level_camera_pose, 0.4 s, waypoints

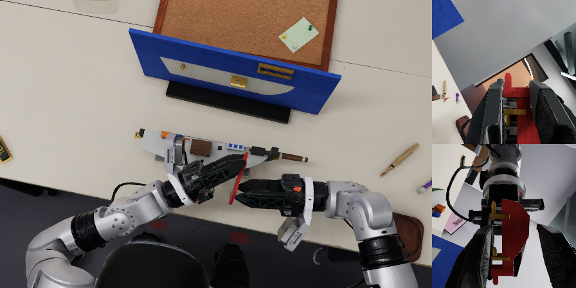R 44 740 121, -100 4 6, -6 -86 -51, 41. L 39 725 169, 88 -28 38, -6 -86 -50, 21. Camera 940, 0 96 26, 100 0 0
R511685280400504506494414449041 L510681292588472538494414450021

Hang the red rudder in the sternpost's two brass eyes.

R509685280400503505495413450041 L510681292588472538494413450000
